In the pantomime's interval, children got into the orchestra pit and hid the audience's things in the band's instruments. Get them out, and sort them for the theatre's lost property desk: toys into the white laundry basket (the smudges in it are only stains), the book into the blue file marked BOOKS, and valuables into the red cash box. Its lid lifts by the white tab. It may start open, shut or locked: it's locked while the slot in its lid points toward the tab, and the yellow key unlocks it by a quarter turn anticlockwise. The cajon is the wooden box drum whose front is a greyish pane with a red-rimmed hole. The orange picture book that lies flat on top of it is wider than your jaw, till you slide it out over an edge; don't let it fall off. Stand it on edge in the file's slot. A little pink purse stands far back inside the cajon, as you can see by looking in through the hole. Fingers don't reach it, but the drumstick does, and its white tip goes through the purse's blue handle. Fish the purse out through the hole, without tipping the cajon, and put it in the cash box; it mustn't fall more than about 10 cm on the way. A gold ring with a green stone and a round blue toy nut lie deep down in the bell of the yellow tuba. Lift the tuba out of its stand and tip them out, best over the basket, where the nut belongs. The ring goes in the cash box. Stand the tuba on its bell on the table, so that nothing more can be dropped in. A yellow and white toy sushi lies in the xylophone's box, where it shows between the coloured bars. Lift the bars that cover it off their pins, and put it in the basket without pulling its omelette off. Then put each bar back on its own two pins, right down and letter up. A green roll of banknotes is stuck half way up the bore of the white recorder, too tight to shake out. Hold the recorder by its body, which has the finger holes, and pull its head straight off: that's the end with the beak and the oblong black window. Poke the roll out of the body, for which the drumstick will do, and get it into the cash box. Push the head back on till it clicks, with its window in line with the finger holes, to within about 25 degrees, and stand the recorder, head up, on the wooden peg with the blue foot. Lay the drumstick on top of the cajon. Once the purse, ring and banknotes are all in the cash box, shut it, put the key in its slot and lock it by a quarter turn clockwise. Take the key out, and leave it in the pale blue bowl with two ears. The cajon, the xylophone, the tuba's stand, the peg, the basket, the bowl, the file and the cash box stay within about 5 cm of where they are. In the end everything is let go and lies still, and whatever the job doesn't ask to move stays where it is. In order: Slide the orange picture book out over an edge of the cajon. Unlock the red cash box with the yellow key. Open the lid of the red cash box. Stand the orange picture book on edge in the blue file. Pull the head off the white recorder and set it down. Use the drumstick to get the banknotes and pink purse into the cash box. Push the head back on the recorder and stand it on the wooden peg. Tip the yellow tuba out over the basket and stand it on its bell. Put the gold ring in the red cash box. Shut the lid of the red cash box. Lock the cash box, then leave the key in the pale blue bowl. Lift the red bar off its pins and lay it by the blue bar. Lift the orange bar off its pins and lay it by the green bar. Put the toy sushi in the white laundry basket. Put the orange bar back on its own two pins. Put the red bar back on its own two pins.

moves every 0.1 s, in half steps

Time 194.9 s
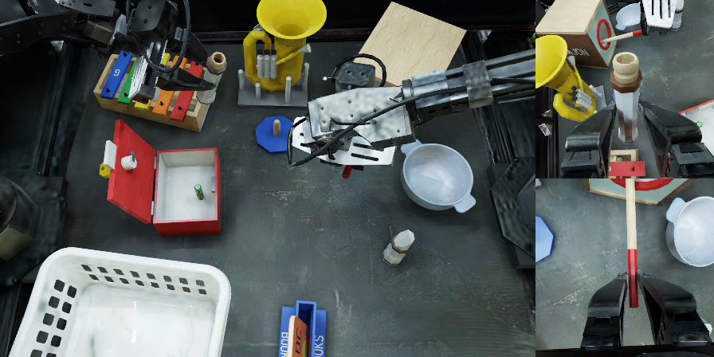C564 R529668342533590528590478463010 L476641365584554495481521404024

R505506511
R506506513
R506504513
R506502513
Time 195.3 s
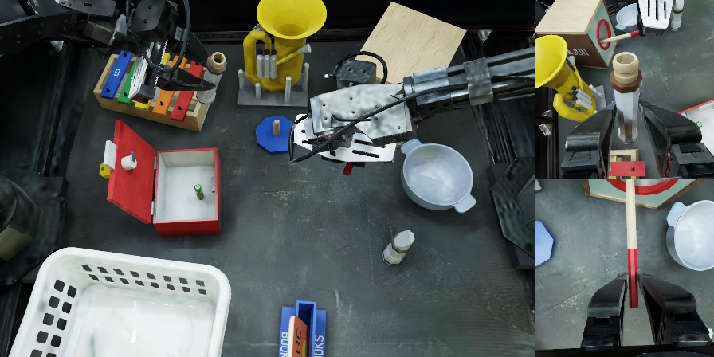C564 R530669344533590528590478463010 L476641365584554495481521404024

R506504513
R506504513
R506506513
R508506512
